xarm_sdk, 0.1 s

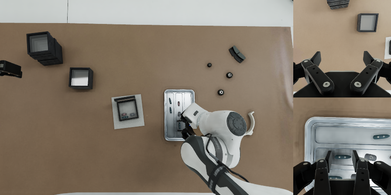R 429 -170 20, -2 29 -96, 100 3 -1, 40. L 581 421 315, 3 -1 -100, 0 -100 1, 88. Camera 427 7 886, 15 -3 -99, 0 -100 3
right.set_servo_cartesian([428.9, -170.1, 20.3, -179.4, -16.9, 91.3])
right.set_gripper_position(389)
left.set_servo_cartesian([581.3, 421.0, 315.3, 179.3, -1.9, 0.0])
left.set_gripper_position(850)

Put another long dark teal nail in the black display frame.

right.set_servo_cartesian([430.6, -168.7, 15.2, -179.9, -15.7, 91.4])
right.set_gripper_position(386)
